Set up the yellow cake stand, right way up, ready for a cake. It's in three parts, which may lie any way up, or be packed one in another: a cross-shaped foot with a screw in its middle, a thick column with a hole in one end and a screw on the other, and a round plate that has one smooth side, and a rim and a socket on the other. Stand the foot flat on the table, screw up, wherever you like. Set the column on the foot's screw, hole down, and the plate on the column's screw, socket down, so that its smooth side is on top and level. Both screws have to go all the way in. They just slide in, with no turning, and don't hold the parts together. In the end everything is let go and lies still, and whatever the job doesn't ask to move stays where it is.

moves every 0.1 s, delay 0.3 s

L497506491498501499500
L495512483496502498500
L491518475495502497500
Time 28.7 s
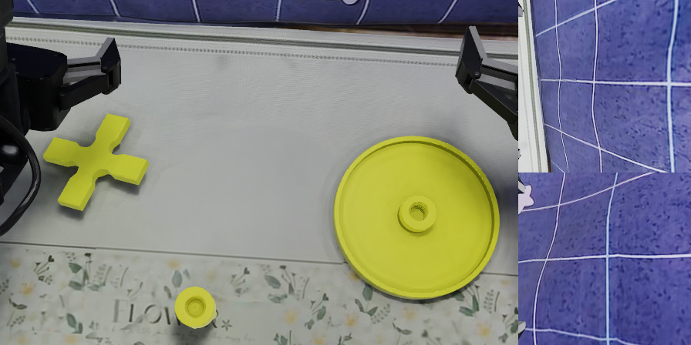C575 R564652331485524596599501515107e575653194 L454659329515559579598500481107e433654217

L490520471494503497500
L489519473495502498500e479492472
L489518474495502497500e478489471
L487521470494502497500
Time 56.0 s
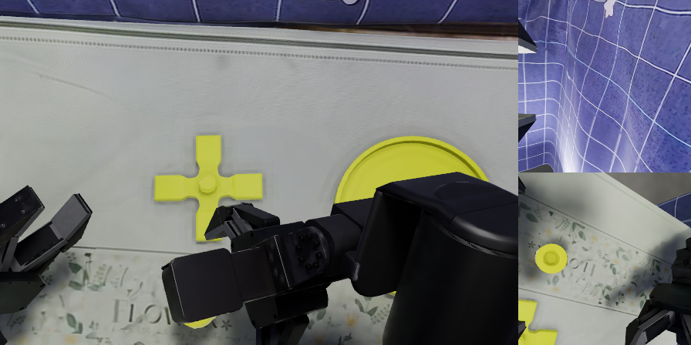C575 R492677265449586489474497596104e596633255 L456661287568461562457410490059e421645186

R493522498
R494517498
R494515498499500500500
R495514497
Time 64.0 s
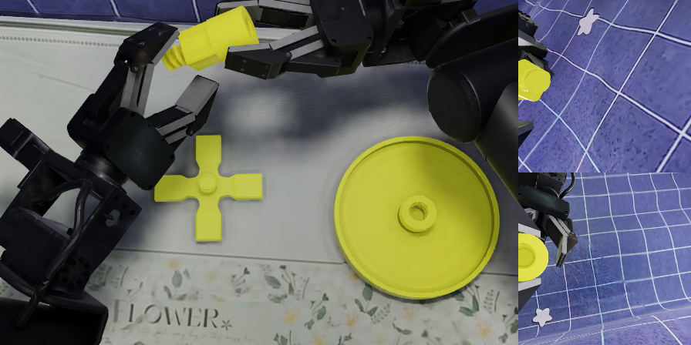C575 R494649322404481482479512597041e579640255 L487652320556502583461412529071e428651193

L500502500500500500460
L499502500500500500460
L499501500500499500460
L499501500500499500461
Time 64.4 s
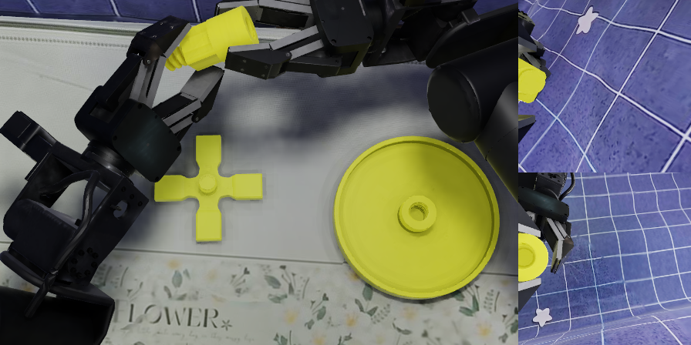C575 R494649322404480482479512597041e579640255 L489652322556502583461412529051e427651195

L499501500500500500461
L499501500500500500461
hold
hold
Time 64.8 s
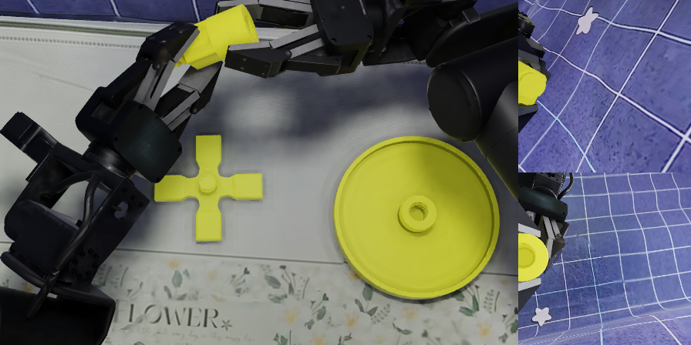C575 R494649322404480482480512597041e579640255 L489652321556502583461412528040e427651195

hold
hold
R500500500500500500530
R500500500500500500530
R500500500500500500526
R500500500500500500509
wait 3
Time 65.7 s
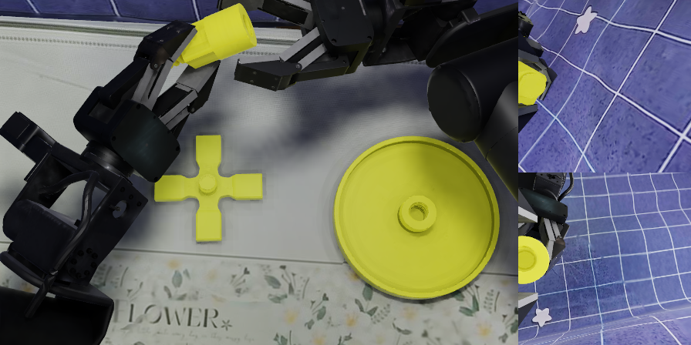C575 R494649322404481482479512597068e579640255 L488652322556502583461412528040e427651195

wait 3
R508502502
R517503504
R527505508 L501504498500502508490
R532505510 L501508495500503515490
R527504509 L500507494501504517490
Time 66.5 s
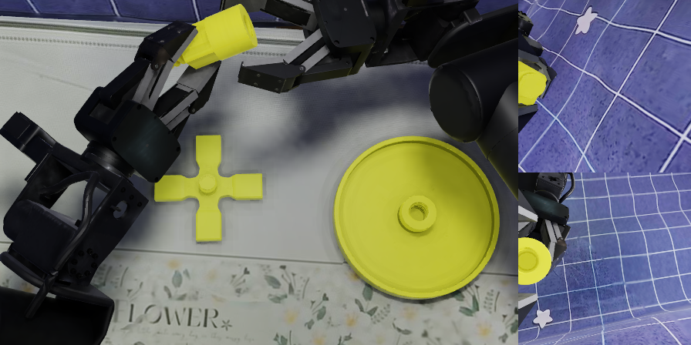C575 R496649322404481481478512597069e580640255 L488652322556502583461412528040e427651195

R520502507 L501507493501504518490
R510500504 L500508494501504518490
R504499503 L501507493501505518490
R501498501 L501507494501504518490
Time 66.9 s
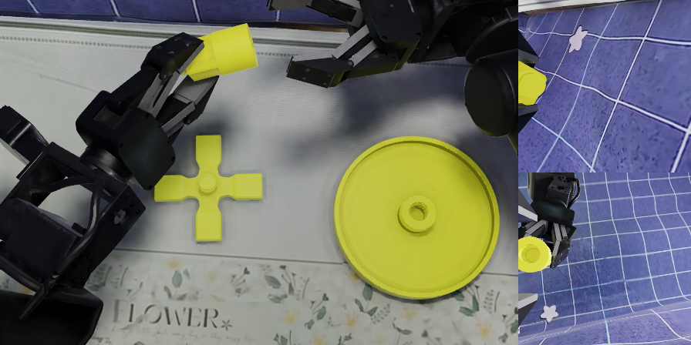C575 R507652324404481481479513597069e583639256 L488656320558514580482406529040e423649196

R500498501 L501505495501504518490
R500498501 L502506495501505518490
Re504496504 L501505495502505518490
Re504495504 L501505494502504517490
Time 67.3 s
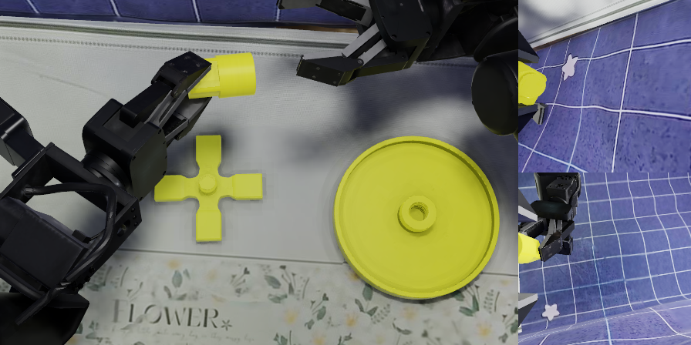C575 R508652324404481482479513597069e583638256 L488661316557529577509405529040e418647197

R500503500 L501506494501504517490
L502506495501505518490
L502505495502505518490
L502505495502505518490e499501507
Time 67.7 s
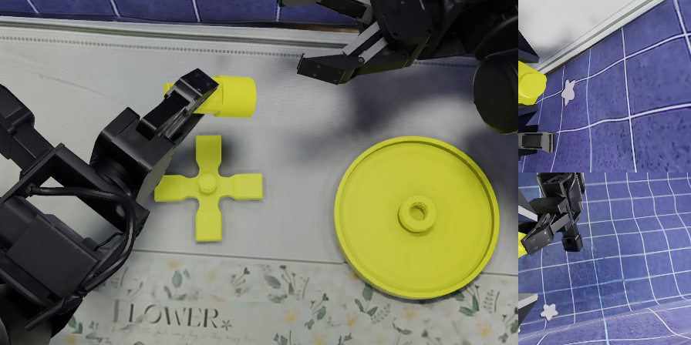C575 R509652325404481482479512597069e584637257 L488665314552542574536410526040e414645200

L502506495501505518490e500501507
L501505496501504517490
L502505495501504517490
L502506495501505517490
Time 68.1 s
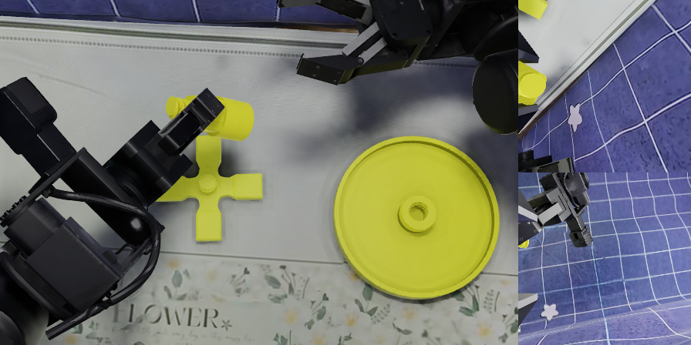C575 R508652325404481481479512597069e584637257 L488670311544555571561424521040e412645203

L502506495502505517490
L501506496502505518490
L502506495501505518490
L502505496501505517490
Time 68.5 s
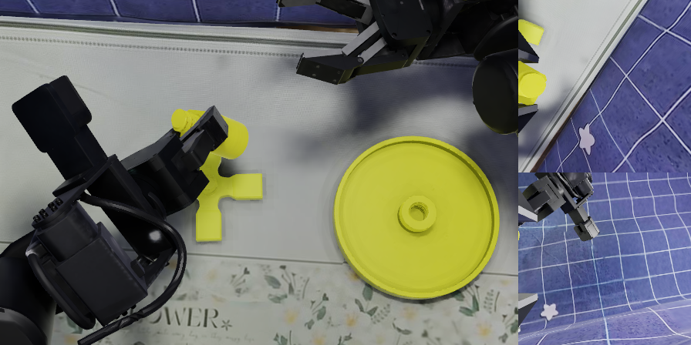C575 R508652325404481482479512597069e584637257 L487674308532564570580442516040e411645207

L502505496501505517490
Re504496503 L502506496502504518490
Re504496503 L502507496502504518490e511506510
R500501499 L503510495500505517490
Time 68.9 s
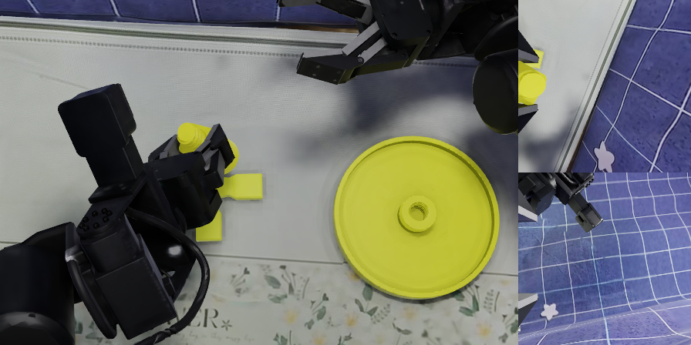C575 R508652325404481482479512597069e584637257 L487677305519570569593465510040e412646212

L502510496500504515490
L502505499501503510490
L503505500501501504490
L501505502e507504495
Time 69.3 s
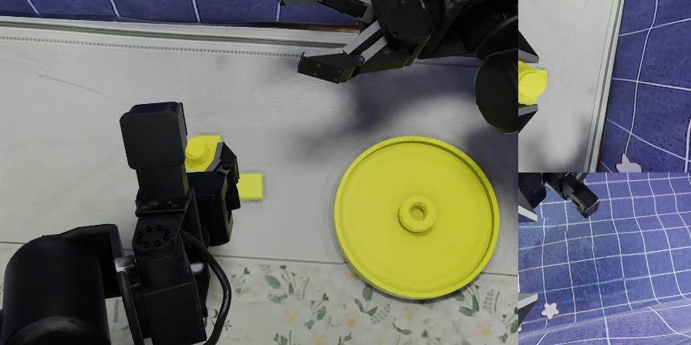C575 R509652325404481482479512597069e585636258 L487682303504572570600491503040e415647215

L501507501500500501490e507504494
L500507500
L500507500500500501490
L501507500500501501490
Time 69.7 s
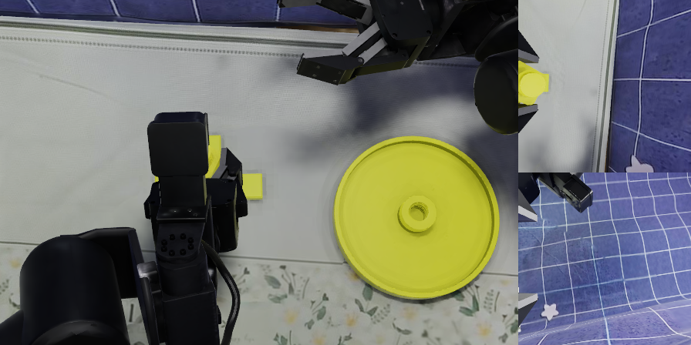C575 R508652325404481482479512597069e585636257 L487684302501571570600498501040e417648216

L502505500
hold
Le504502497
Le504502497
